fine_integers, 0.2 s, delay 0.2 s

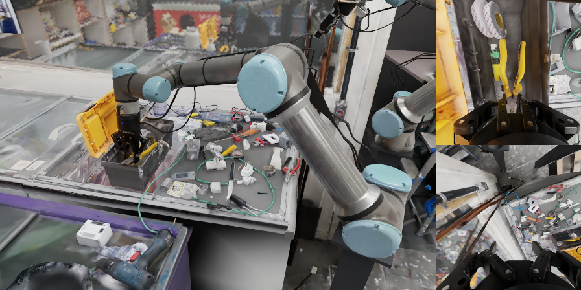R 379 -231 418, 50 0 -87, 2 100 1, 88. L 761 492 91, -4 13 -99, -96 -26 0, 30. Camera 26 1079 708, 46 -71 -53, -84 -54 0
37866,-23080,41804,305,26169,61,8759,76079,49204,9058,-24278,18530,1691,3016

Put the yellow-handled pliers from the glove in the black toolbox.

37867,-23079,41806,305,26168,61,8760,76157,49154,5821,-24274,18507,1682,49
